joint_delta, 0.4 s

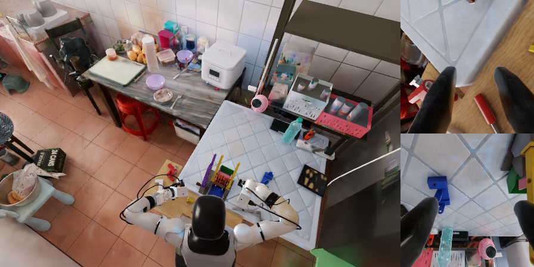R joints -101 -91 83 -28 -11 -17 70, 263 -194 182, 35 -11 -93, 38 92 4, 76. L joints -74 95 -100 -24 -32 6 -4, 274 152 68, 53 -44 -73, -84 -19 -50, 39. Camera -139 36 1199, 57 3 -82, 8 -100 2

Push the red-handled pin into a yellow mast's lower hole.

R559495540661389414392501 L470501517489368614468501
